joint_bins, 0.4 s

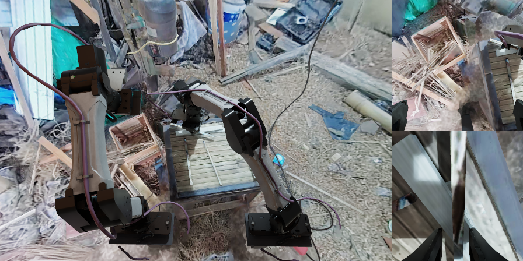R joints 38 141 118 -66 0 -35, 377 62 32, 0 1 -100, 96 -29 0, 22. L joints 12 75 91 -79 6 11, 279 271 315, 46 -1 -89, -1 -100 0, 90. Camera -152 38 869, 53 1 -85, 1 -100 -1

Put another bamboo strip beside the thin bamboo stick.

128 129 129 127 128 128 0 128 128 128 128 128 128 255
